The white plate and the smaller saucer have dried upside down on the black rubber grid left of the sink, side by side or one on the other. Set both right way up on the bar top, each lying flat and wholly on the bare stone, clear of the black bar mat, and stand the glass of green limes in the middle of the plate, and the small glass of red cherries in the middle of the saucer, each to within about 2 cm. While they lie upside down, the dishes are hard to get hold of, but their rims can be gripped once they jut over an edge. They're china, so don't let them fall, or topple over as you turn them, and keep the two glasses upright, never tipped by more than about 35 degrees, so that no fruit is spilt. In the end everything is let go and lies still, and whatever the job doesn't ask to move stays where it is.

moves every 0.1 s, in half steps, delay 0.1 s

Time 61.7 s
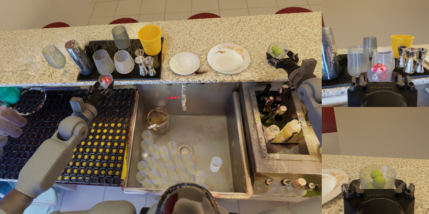C559 R611695432490527596599500510082e636691272 L418689401525525593597500474059e360661248

L573502496500510500490
L577500496500512500490
Re500486498 L575502494500512500490
Re500484498 L573500496500510498490
L577500496500512498490
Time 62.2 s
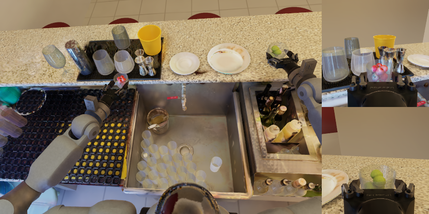C559 R611695432490527596599500510082e636690272 L436689400533526591594500466059e358667257

L573498496500512500490
L569498495500510500490
L573498496500510500490
L571504496500510500490
L571502496500510500490
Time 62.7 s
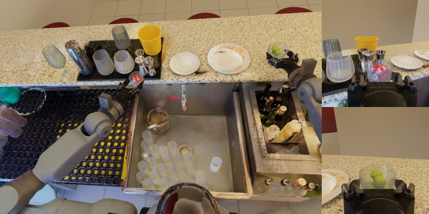C559 R611695432490527596599500510082e636690272 L454689400541525587590500457059e361660267

L574504494500512500490
L571500496500512500490e523466539
R485490504 L571502500498510500490
R471480506 L572500506500510500490
R461474507 L565500509502508500490
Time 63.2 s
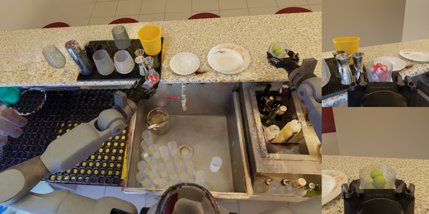C559 R610694432491527596600500509082e636689273 L473689399550525583586500448059e369648277

R442476510 L562502519500506500490
R434482513e490488529 L565500529500506500490
R423486514 L558498534500506500490
R424492512 L548500545e540488558
R423498514 L545500557e542494560
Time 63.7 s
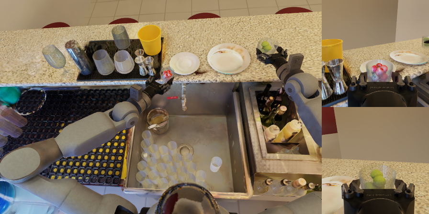C559 R596690435491527596600500509082e633687279 L488690406554526580583500444059e380640290

R423502514 L541500556500502498490
R423502514 L536500559
R425502514 L531500567
R426500512 L529498565
R424502512 L529498565
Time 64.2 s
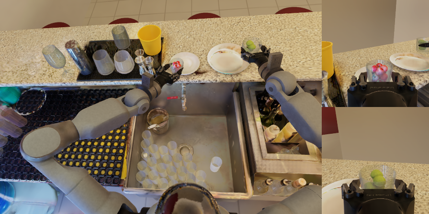C559 R578690439491527596600500509082e629687288 L498691420555526579582500443059e392638304

R428502512 L530498563
R434502511 L525498556
R453502508 L516496543
R467510506 L512506532
R473516504 L511514524
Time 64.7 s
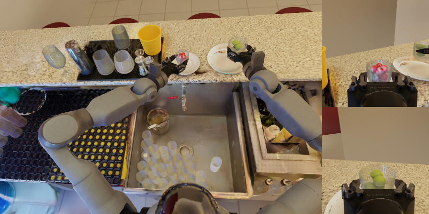C559 R566690441491526596600500510082e625687295 L505692432555526579582500443059e401639312

R475518503 L509516519
R477518503 L508510515
R484516502 L506506513
R486512502 L505506511
R488510502 L505506511
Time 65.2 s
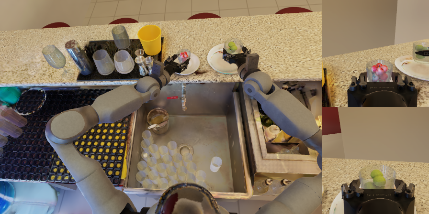C559 R562693442490526596600501510082e623688297 L506695435555526579582500443059e404641316

R486510502 L505504509
R488512502 L505504509
R488512500e497492504 L505504509e499514510
R492508501e498490502 L503502506
R494502499 L497500504
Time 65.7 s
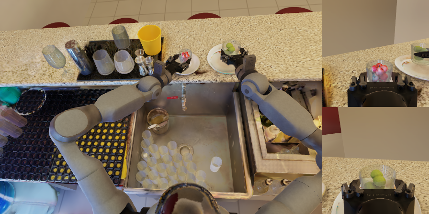C559 R560696442490527596600500510082e623688298 L508697436556526579582500442059e405642317

R496498499 L493498505
R496500499 L495498503
R496500499 L495498503
R496500499 L496500501
R496500499
hold
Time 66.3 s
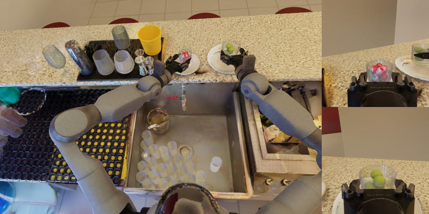C559 R560695442490527596600500510082e623687298 L508697437555526579582500443059e405643318

hold
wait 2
R500508500 L500508500
R500516500 L500516500
R500520500 L500518500
R500520500 L500516500
